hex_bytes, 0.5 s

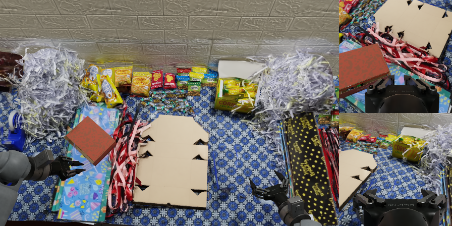R 340 1092 254, -22 58 79, 96 -4 29, 102. L -363 1078 282, 46 86 24, 44 2 -90, 23. Camera 1262, -2 90 43, 100 2 0

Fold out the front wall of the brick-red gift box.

8008008008008008000008496737ED57D4F1DACC8D
